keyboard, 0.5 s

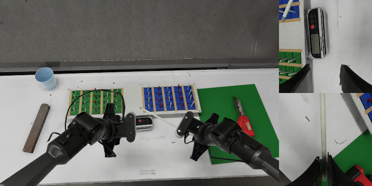R 205 744 254, -4 96 28, 49 -22 84, 6. L -67 717 268, 24 91 33, -1 34 -94, 36. Camera 871, 1 87 50, 100 -1 0

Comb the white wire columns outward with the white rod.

R> a29 w7 i2 q13 l3 x6 L> x1
